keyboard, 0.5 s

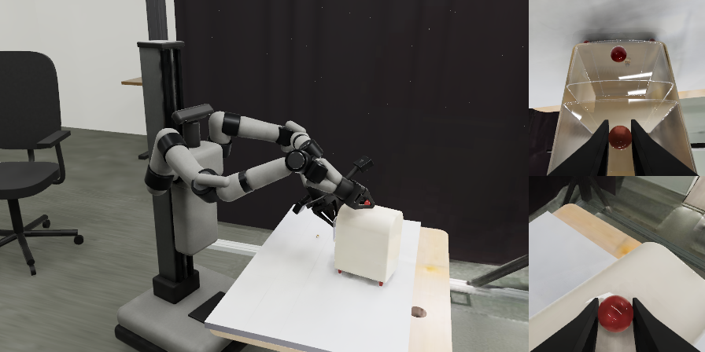R 303 536 1242, 79 55 27, 32 0 -95, 27. L 216 624 1295, 47 82 -32, 55 1 83, 17. Base. Camera 764, 0 34 94, 100 0 0

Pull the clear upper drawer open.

R> x6 L> a44 f1 w28 k1 x5
